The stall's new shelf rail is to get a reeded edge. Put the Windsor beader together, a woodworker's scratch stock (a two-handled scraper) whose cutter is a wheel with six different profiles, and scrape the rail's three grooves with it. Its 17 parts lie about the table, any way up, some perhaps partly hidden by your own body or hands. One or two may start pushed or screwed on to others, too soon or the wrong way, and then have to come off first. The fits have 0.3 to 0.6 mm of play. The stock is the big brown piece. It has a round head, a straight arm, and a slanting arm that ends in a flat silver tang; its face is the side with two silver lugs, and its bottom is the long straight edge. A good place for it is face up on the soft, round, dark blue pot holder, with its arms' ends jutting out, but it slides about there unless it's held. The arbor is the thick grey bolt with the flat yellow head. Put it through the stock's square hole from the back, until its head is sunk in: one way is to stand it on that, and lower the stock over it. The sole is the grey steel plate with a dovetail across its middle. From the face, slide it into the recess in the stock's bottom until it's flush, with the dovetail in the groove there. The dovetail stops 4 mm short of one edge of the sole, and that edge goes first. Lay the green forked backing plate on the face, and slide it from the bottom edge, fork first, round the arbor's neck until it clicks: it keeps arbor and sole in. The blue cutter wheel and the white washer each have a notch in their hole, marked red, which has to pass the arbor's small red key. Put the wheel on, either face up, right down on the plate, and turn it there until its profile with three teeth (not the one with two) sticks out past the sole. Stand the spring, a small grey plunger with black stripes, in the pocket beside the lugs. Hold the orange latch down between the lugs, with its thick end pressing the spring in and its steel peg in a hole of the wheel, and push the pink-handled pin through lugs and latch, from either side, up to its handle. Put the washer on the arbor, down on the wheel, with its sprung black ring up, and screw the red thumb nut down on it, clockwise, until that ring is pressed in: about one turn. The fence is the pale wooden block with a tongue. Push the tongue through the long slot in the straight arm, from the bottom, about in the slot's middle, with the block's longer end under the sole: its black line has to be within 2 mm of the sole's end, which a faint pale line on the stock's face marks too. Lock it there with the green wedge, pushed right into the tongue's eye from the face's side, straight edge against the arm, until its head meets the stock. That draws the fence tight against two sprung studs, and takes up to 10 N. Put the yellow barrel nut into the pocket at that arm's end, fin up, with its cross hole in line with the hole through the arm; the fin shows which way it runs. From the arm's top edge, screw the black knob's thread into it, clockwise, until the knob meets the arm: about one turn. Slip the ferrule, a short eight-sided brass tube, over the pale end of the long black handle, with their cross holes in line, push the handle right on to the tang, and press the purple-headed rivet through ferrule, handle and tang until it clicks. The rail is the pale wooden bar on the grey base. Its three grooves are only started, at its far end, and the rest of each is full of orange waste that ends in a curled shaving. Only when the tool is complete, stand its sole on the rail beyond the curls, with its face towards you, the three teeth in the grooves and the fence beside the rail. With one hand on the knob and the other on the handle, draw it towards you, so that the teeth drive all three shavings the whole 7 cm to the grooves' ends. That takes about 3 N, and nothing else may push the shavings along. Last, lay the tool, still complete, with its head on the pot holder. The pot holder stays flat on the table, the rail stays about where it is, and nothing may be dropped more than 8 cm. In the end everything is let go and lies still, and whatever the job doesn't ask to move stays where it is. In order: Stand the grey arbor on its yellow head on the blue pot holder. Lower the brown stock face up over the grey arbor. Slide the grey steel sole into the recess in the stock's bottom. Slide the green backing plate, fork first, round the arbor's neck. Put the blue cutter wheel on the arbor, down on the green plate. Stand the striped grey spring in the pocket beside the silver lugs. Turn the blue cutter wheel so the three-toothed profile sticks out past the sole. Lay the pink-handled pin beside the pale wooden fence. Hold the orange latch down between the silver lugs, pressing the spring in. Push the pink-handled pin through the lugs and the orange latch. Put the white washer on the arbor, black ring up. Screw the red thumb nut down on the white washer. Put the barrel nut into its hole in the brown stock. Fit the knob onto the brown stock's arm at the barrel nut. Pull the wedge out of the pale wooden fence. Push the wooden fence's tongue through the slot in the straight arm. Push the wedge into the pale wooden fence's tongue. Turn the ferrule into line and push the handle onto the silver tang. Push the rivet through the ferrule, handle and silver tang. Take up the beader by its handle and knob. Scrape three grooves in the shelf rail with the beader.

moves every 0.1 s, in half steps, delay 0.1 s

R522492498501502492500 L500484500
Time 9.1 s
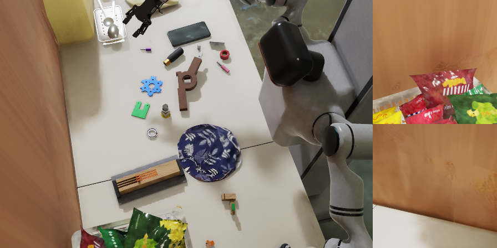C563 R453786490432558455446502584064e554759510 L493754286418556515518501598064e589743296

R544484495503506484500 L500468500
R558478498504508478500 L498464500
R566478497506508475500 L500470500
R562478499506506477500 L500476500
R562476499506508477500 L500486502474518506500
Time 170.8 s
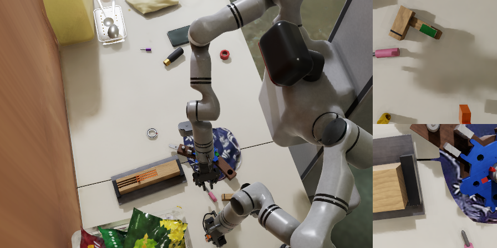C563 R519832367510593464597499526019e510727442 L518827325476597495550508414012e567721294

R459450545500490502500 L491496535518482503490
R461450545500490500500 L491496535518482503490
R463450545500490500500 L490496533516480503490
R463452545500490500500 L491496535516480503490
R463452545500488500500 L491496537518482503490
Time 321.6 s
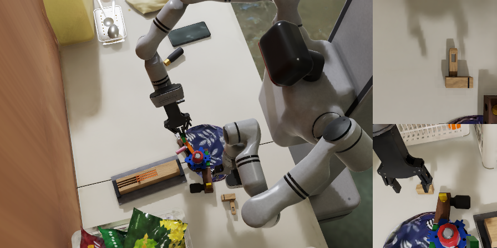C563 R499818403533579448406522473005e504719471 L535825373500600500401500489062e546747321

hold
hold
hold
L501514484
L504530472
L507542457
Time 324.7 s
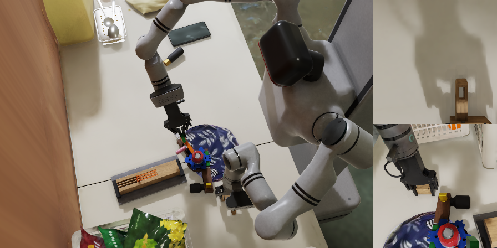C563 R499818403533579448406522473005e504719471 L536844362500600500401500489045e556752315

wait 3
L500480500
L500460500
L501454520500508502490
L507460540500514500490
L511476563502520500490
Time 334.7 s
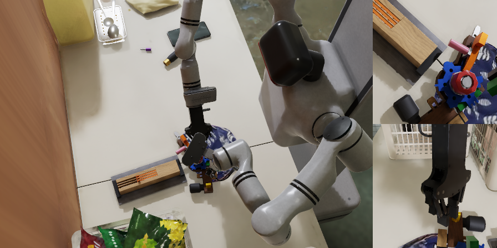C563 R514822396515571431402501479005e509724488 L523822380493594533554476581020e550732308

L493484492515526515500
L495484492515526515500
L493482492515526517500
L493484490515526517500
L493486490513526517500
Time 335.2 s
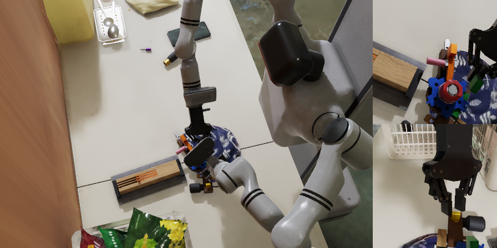C563 R514822396515571431402501479005e509724488 L521817379490587548578477558020e560731300

L493484492513524517500
L494484494515522519500
L493486492515522519500
L495488492511520517500
L500492496507512512500
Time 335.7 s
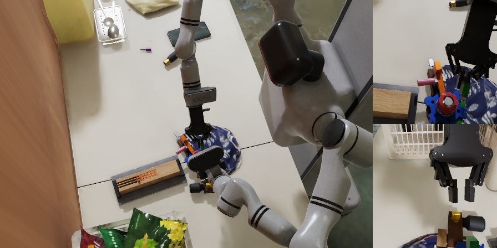C563 R514822396515571431402501479005e509724488 L518813377487579560593489535020e568733297

L502492500509512511500
L498490498511516515500
L500492498509512511500
L502492500507510510500
L500492500507510512500
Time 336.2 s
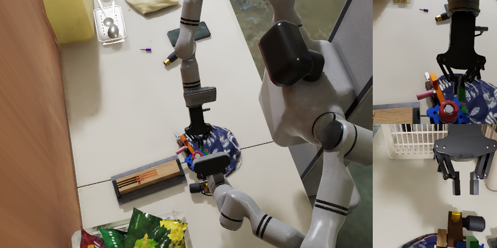C563 R513822396515571431402501479005e509724488 L517810377485573567597499522020e573737296

L500496500504504506500
hold
hold
hold
L498504522
L493506543
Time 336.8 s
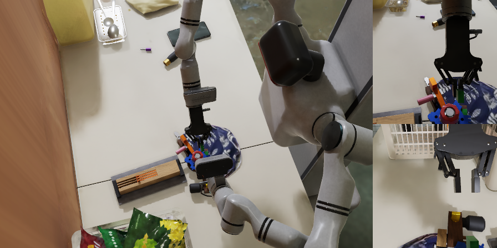C563 R513822396515571431402501479005e509724488 L517810378484571569598500522020e573739297

L490508557
L490510553500502500500
L495506536
L494508525
L494514523
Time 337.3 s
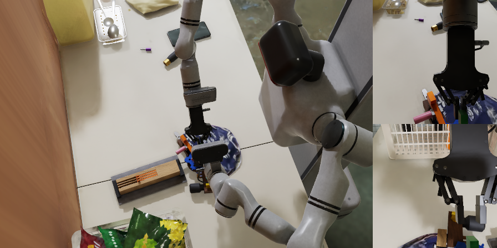C563 R513822396515571431402501479005e509724488 L515812389485571569598500521020e568742300

L497510516
L497510512
L497514512
L497514514
L499508508
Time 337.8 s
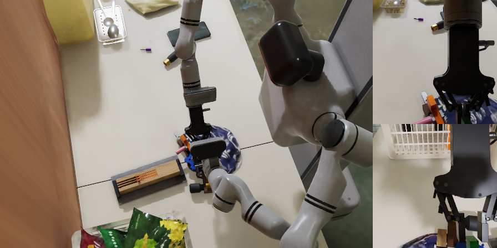C563 R513822396515571431402501479005e509724488 L514815393485571569598500521020e565744303

L498508506
L497510508
L497512510
L497512510
L498508506
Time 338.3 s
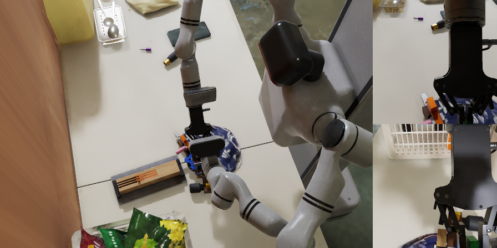C563 R513822396515571431402501479005e509724488 L513818395485571569598500521020e564745304

hold
hold
hold
L500502500500502500479
L500500500500502500479
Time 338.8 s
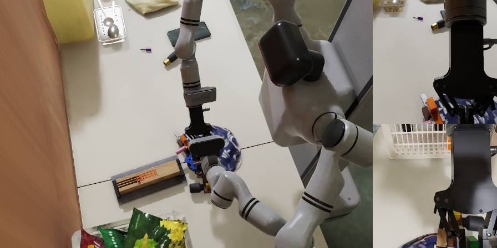C563 R513822396515571431402501479005e509724488 L513818395486571569598500520010e564746305

L500498500500500500490
L500498500500500500491
L500498500500500500491
L500498500500500500491
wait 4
R500502500500500500514
R500502500500500500508
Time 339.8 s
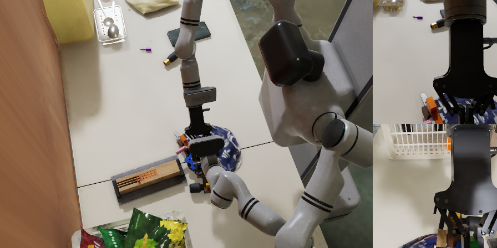C563 R513822396515571431402501479007e509724488 L513818395486571569598500520009e564746305

R500502500500500500505
hold
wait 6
R497486512
R496474524
R487464537500502502500
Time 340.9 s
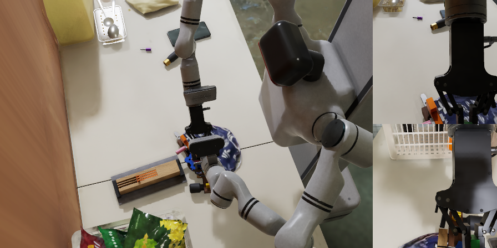C563 R514820398516571431402501479013e509722489 L513818395486571569598500520009e564746305

R483460541500502504500
R472482524507506514500
R464508505512508523500
R463516493512508525500 L500498498498494494491
R465518489512508525500 L500496494495490488491
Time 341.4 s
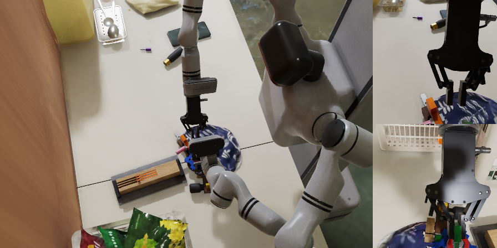C563 R507818403502576435402489484013e509715491 L513818395486572568597498523009e562744305

R477514488507506520500 L501490490491486483491
R485510489505504514500 L503490488486480477491
R494506496503502508500 L501488488484478479491
R500500496 L499488486484478479491
L499488484485478481491
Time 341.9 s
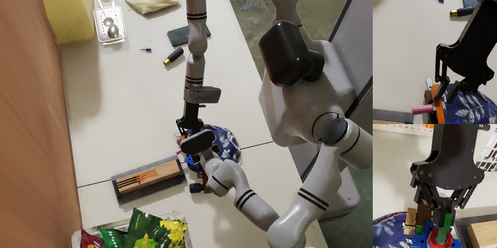C563 R503820401491579439403479487013e507714485 L513815392488581558588481544009e556737305

L501486486485476481491
L503488486485476481491
L501492486485476481491
L501496486485476483491
L499498486483474483491
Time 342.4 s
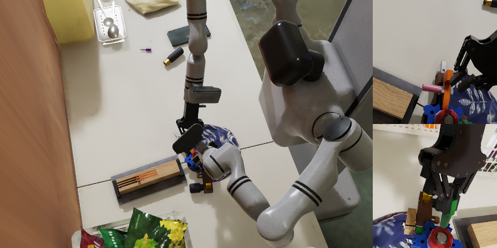C563 R503820401491579439403479487013e507714485 L514813388491589544569474567009e549730308

L501502486483474483491
L501504488485474485491e474494526
L501508488485472485491
L501510490483472485491
L501514488483472487491
